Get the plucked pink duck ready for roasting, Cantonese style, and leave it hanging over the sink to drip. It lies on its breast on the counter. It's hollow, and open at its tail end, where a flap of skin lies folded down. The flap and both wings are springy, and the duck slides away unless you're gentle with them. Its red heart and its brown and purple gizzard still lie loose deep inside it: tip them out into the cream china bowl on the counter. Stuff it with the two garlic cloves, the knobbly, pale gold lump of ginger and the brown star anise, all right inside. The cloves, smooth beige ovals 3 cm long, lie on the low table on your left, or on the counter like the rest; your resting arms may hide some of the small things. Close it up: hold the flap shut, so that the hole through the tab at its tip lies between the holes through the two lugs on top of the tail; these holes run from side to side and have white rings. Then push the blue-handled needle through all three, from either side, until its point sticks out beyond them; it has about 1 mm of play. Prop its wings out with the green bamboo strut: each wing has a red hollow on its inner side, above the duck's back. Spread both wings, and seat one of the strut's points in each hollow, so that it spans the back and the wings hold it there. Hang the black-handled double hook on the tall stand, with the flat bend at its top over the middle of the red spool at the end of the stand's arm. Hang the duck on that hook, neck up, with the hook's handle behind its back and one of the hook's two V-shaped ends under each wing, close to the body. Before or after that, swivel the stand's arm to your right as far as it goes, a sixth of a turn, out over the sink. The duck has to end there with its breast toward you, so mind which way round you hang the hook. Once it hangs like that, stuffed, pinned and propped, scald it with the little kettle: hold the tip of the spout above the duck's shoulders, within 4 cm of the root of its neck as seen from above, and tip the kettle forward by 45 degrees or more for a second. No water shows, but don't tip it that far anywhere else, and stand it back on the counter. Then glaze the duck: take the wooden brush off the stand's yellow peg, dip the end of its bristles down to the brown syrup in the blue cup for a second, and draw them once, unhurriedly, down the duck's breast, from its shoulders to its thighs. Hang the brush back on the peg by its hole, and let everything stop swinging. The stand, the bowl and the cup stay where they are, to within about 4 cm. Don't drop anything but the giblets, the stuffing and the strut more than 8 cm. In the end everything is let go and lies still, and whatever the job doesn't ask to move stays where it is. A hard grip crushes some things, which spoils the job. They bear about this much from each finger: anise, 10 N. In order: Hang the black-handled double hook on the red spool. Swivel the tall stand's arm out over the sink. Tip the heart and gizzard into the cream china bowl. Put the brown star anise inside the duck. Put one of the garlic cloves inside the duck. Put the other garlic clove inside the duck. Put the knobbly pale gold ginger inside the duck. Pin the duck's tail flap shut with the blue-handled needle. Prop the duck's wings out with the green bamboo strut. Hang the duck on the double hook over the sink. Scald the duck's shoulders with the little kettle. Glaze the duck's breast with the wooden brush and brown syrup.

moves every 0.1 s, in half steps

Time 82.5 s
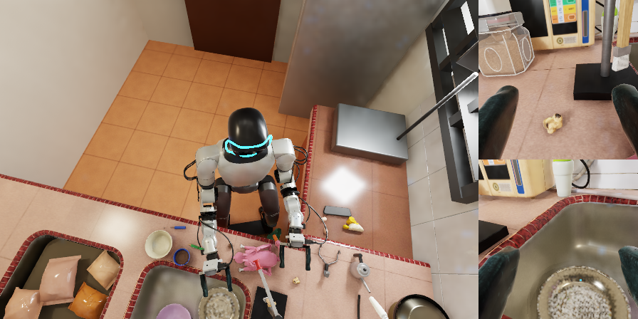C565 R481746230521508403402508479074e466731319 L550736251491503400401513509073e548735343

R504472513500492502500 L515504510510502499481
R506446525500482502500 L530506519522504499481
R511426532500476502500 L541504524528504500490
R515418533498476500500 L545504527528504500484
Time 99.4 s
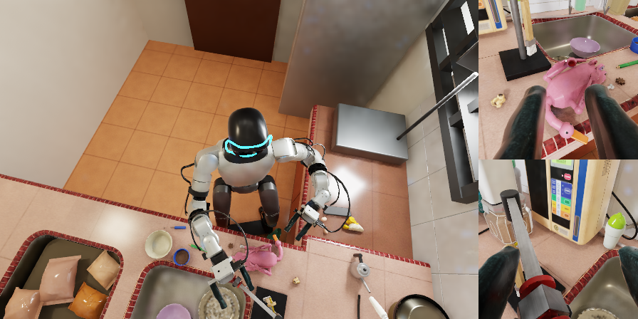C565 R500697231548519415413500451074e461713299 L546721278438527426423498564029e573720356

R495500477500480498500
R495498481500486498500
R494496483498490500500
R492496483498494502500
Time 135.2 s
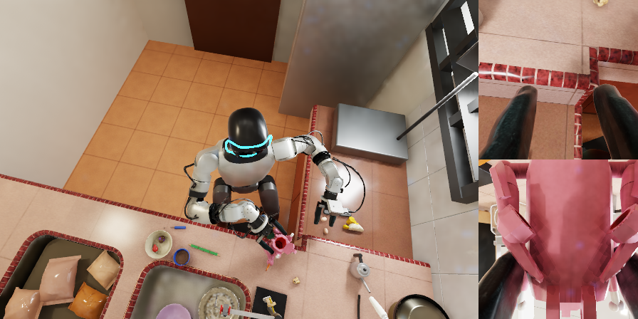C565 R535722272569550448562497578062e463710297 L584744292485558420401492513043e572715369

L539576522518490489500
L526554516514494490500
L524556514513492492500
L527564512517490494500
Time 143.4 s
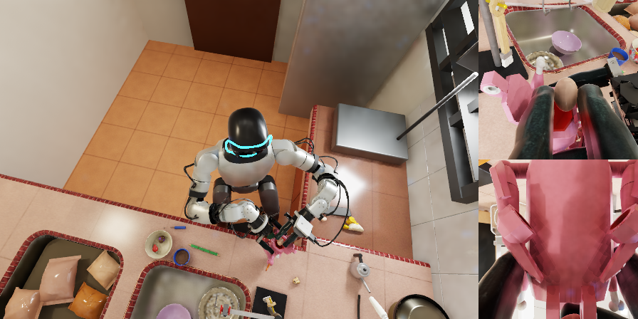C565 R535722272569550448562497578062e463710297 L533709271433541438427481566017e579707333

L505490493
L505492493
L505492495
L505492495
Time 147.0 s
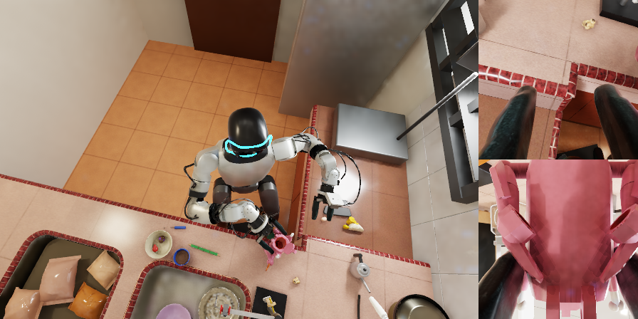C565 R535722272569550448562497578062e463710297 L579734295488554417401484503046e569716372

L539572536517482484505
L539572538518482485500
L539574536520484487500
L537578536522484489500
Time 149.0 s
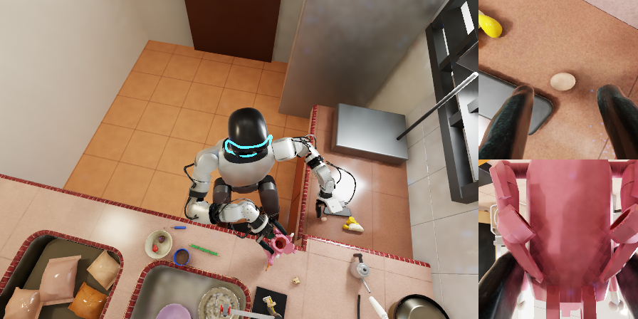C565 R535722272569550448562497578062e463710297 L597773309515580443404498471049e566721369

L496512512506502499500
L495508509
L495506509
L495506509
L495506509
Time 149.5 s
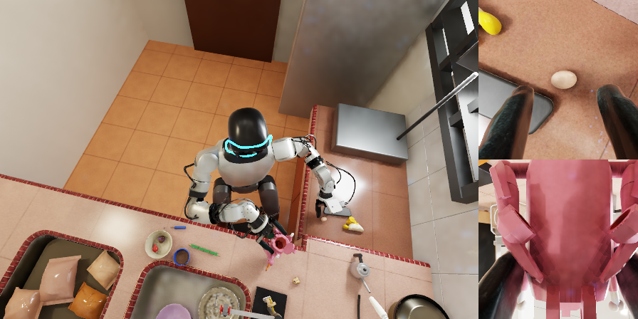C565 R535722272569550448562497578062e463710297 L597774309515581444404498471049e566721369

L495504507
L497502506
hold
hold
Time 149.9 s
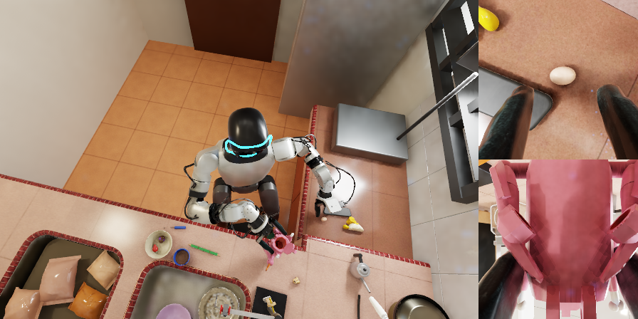C565 R535722272569550448562497578062e463710297 L597774310515582444404498472049e566721369

hold
hold
L503510492504496503500
L506522485508494503500
L509530481512494504494
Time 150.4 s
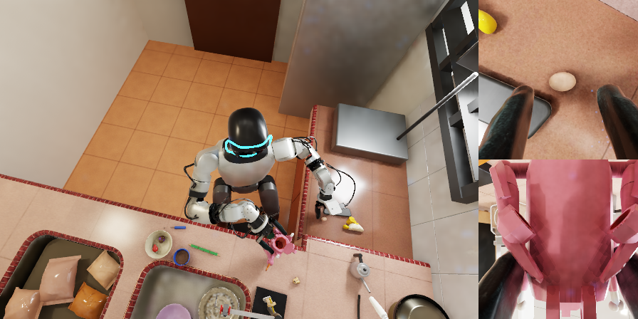C565 R535722272569550448562497578062e463710297 L597776308515583446405498470048e567722366

L509534483514494504494
L507536483514494504490
L507536483514494504493
L505524493510496503500
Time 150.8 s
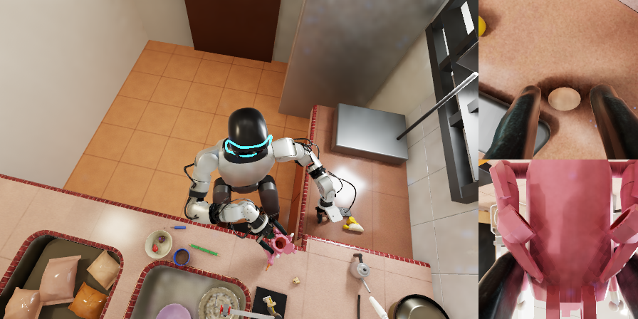C565 R535722272569550448562497578062e463710297 L599781304515587453406498467038e568724359

L502514500
L500504502502500500494
L501500496500500500494
L499500496498500500488
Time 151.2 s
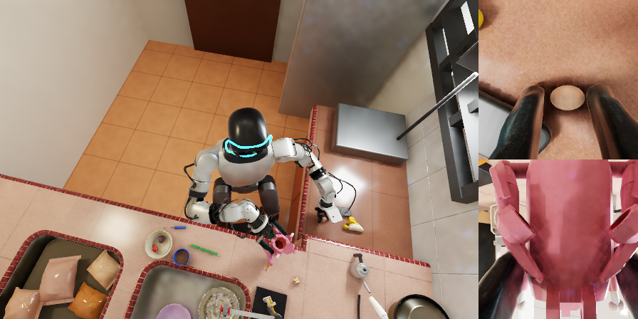C565 R535722272569550448562497578062e463710297 L599782305515588454406498467031e568724358

L499500496498500500488
L499498496498500500488
L499500496500500500488
L498500498500500500494
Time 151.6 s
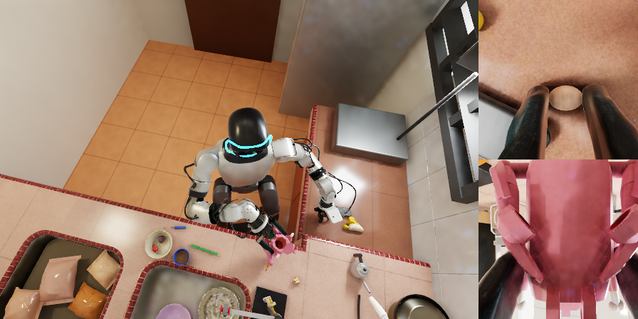C565 R535722272569550448562497578062e463710297 L599782304515588454406499467025e568724358

L498500498500500500494
L500500500500500500494
L500500500500500500504
L491456503492504499500
L485414508486510498500
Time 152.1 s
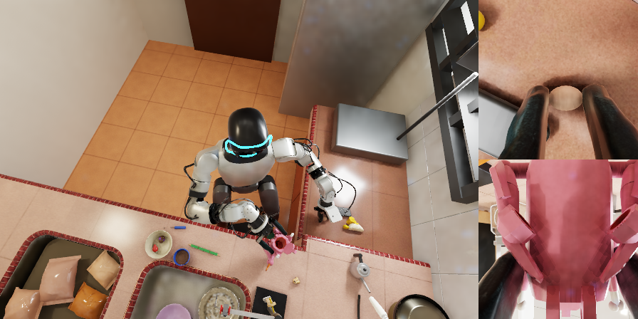C565 R535722272569550448562497578062e463710297 L598779306515587453405499468025e568723360

L477394503474516496500
L473396490464522495500
L470402485458524494500
L468402483456526494500
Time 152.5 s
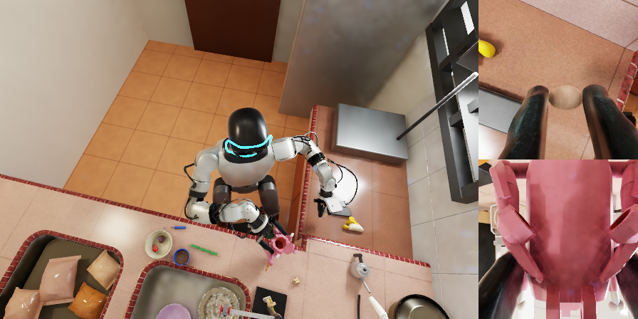C565 R535722272569550448562497578062e463710297 L593763306510577437402497480025e567719371

L461396476456528497500
L455388473457528502500
L445384463464528511500
L438384456471528518500
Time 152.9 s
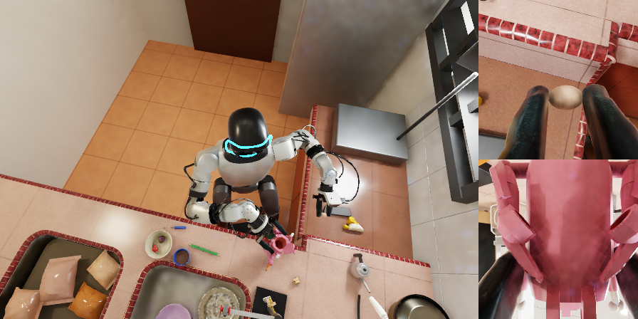C565 R535722272569550448562497578062e463710297 L585745300496560420400492499025e566716375

L432390453476528523500
L430392453480526525500
L428394453482526528500
L428396455484526528500
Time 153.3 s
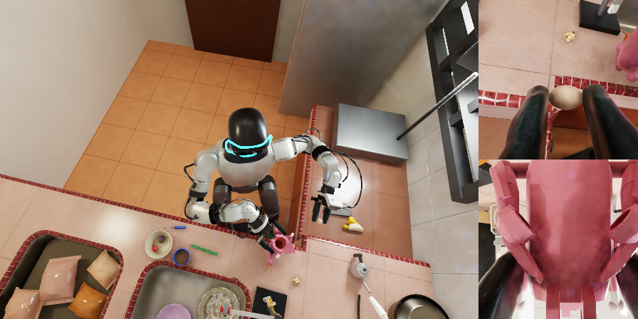C565 R535722272569550448562497578062e463710297 L574727291477548416403481516025e572715370

L430398457484526528500
L429400459486528528500
L421414458489532523500
L411428458492536515500
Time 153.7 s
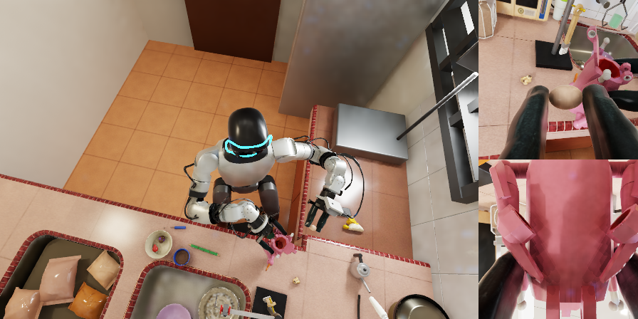C565 R535722272569550448562497578062e463710297 L559707281454533418412473539025e579712355

L410460466498536502500
L415484475503536492500
L440498483503526492500
L450504484503522492500
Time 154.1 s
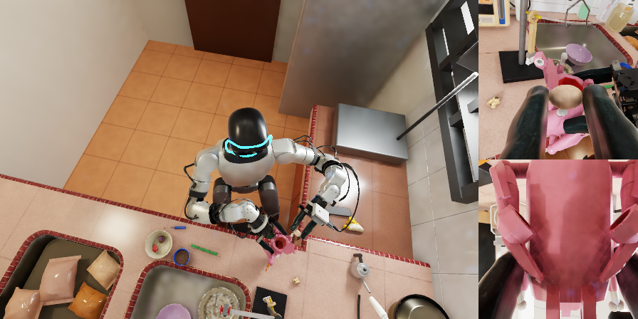C565 R535722272569550448562497578062e463710297 L545703277440535429420477556025e581707344

L454506483501518492500
L456504481499518490500
L468504485501514492500
L478508483503506496500
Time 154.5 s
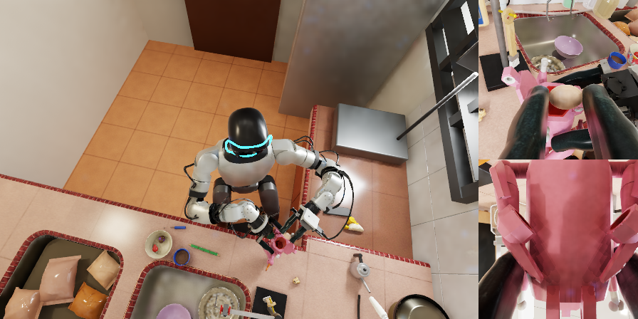C565 R535722272569550448562497578062e463710297 L537704275434540436426482565025e581705338

L489510482
L493510481500500502500
L494504483
L494502483
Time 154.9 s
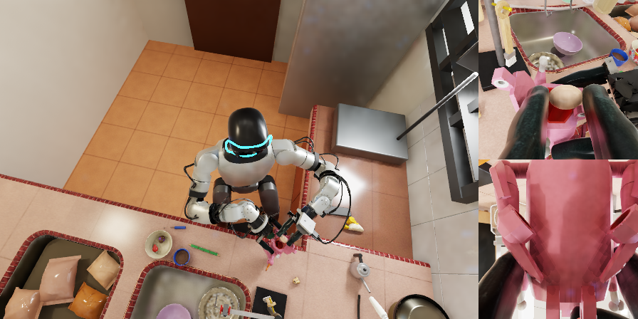C565 R535722272569550448562497578062e463710297 L535707273434541437426482565025e580706335

L494500485
L494500483
L496496485
L499494490
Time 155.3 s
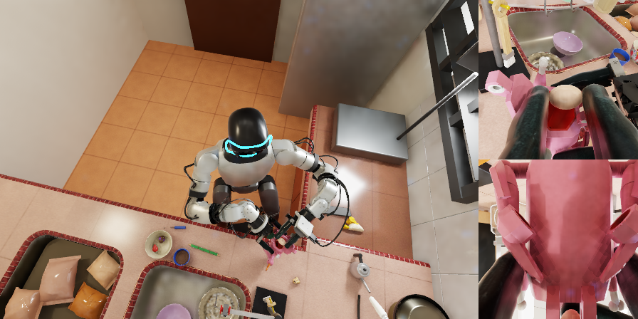C565 R535722272569550448562497578062e463710297 L534709271434541437427482565025e580707334

L503492492
L503490494
L501490494
L501490496
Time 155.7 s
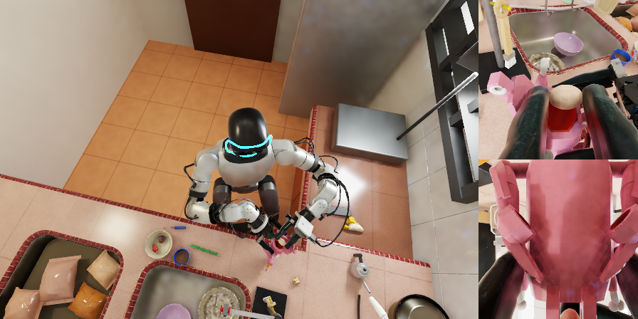C565 R535722272569550448562497578062e463710297 L534709271434541437426482565025e580707334

L503492496
L502494498
L502494498
L500496498
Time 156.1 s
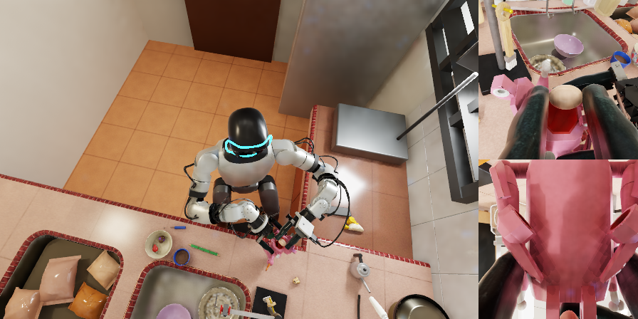C565 R535722272569550448562497578062e463710297 L534708270434540436426482565025e580707334

hold
hold
hold
hold
L498500502500502498514
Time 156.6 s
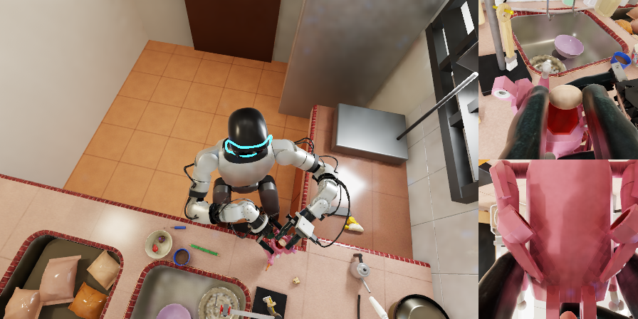C565 R535722272569550448562497578062e463710297 L534708270434539436426482565027e580707334

L497500504500502498512
L499502504500500498507
L502506502
L519490521502496500500
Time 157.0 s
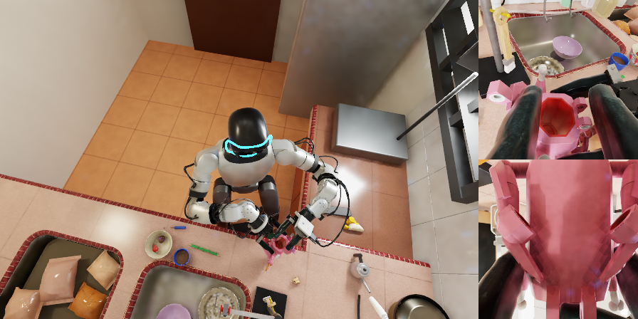C565 R535722272569550448562497578062e463710297 L534707271433539436427482566036e580707335

L536474542502494502500
L558478543502482510500
L570488531499474518500
L552492518498480516500
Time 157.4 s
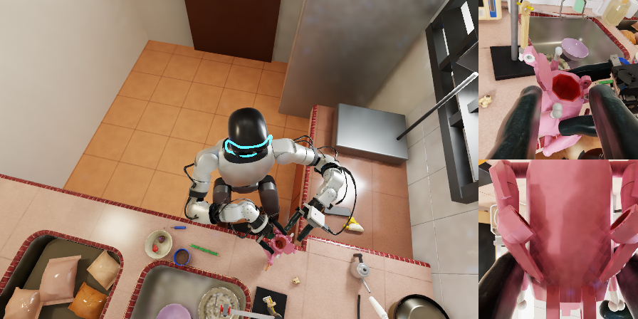C565 R535722272569550448562497578062e463710297 L544705277439536430421475556036e581707344

L555496508496478512500
L566506504498474512500
L562512503501476510500
L549526481502482498500
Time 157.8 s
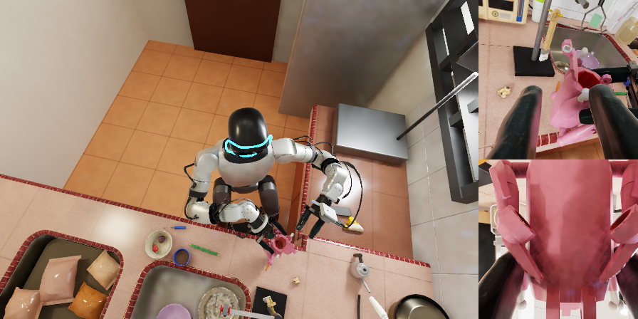C565 R535722272569550448562497578062e463710297 L554706277447531421416470545036e580710349

L538544463504490486500
L535562453509490483500
L526570449511494479506
L518572446512498475506
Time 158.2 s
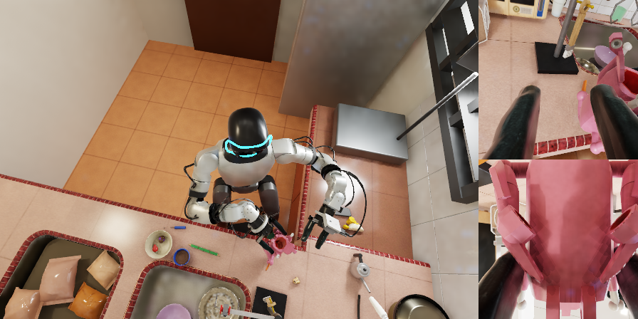C565 R535722272569550448562497578062e463710297 L559714269454538420411477540039e580710346

L514576445512502473500
L511558465511502479500
L511558467509500481500
L508560461509500479500
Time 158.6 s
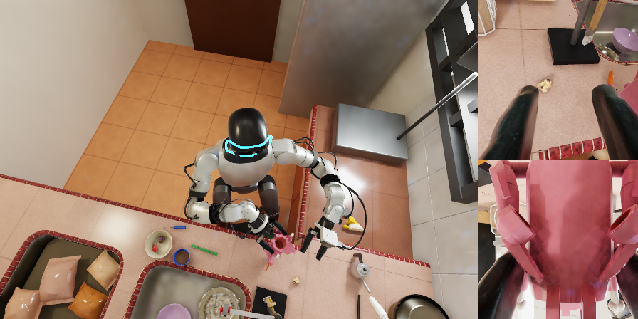C565 R535722272569550448562497578062e463710297 L561723261459547422409486540041e579710339

L512566447510500473500
L509552467509502479500
L502560472513502482500
L495566469513502484500
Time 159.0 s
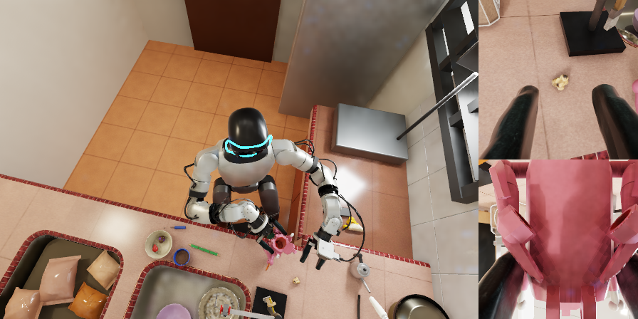C565 R535722272569550448562497578062e463710297 L561733253464555425408493539041e577710332

L491568462513500482500
L497554477510500485500
L494546485510500487500
L488540488509500491500
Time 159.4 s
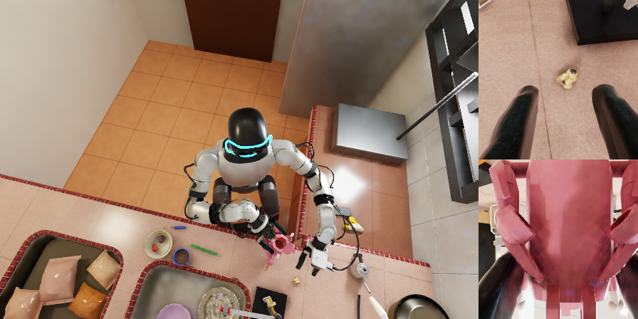C565 R535722272569550448562496578062e463711297 L560742249468562429408497539041e574712326

L484536487507500493500
L489530490507500493500
L491522493505502493500
L491516493503502494500
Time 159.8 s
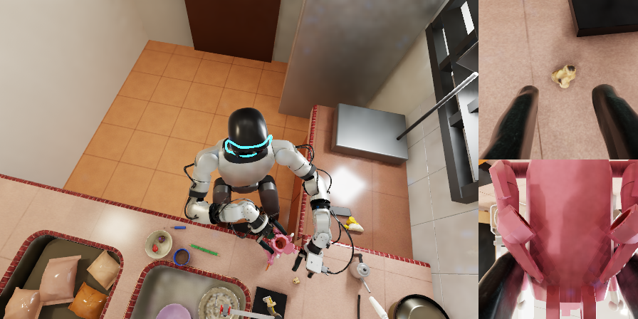C565 R535722272569550448562496578062e463711297 L558747248469566431408497538041e571713323

L491514495503502494500
L491512493
L491512493503502494500
L491512493
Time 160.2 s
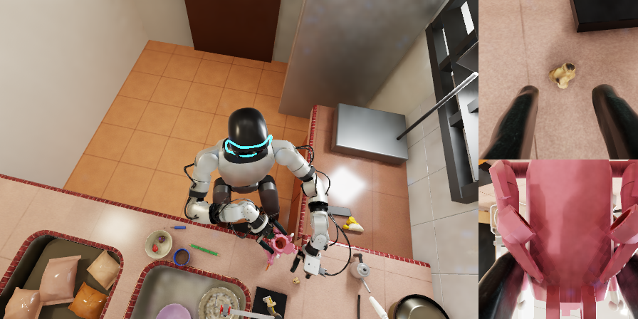C565 R535722272569550448562496578062e463711297 L557750247470567432407497538041e570714322

L493506495
L496502497
L496496497
L494496497
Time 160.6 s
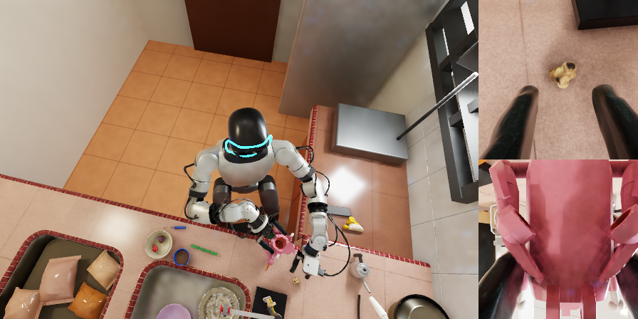C565 R535722272569550448562496578062e463711297 L557751247471568433407497537041e569714321

L494496497
L494496497
L494496499
L496496499
hold
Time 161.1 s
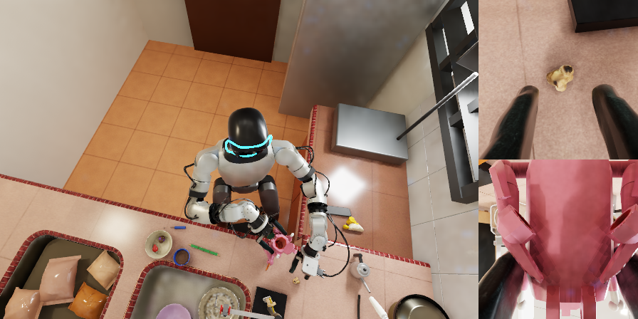C565 R535722272569550448562496578062e463711297 L556751246471568433408498539041e569714321

hold
hold
L499508492
L496516483502498500500
L497522477500496500500
